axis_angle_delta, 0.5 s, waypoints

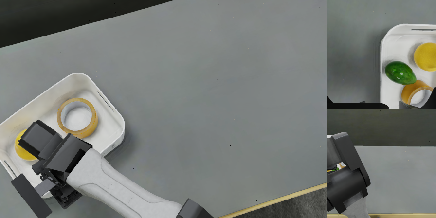R 347 84 109, 18 18 -97, 98 3 19, 58. Camera 83 68 1040, 26 -21 -94, -62 -78 0

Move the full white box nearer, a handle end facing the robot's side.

position: 0.5 0.0 -4.6; rotation: -0.27 0.87 -0.41 1.3; gripper: 5.5
